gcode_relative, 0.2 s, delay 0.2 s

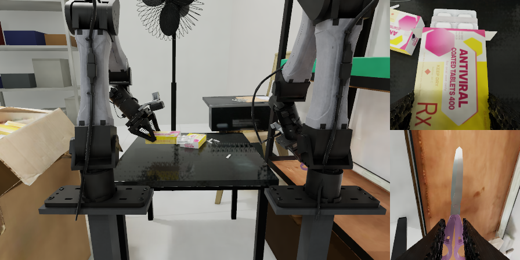R 256 -309 8, 14 -44 -89, 10 -89 45, 23. L 303 168 68, -5 -65 -76, -100 5 2, 71. Camera -423 26 280, 97 1 -26, 1 -100 -1

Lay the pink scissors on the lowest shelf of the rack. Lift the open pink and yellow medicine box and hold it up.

T1 G91 G1 X0.5 Y-2.8 Z-16.5 A-0.1 B0.0 C0.2 S17.8
T2 G91 G1 X-7.4 Y-13.4 Z12.1 A-2.3 B-0.3 C6.6 S65.9
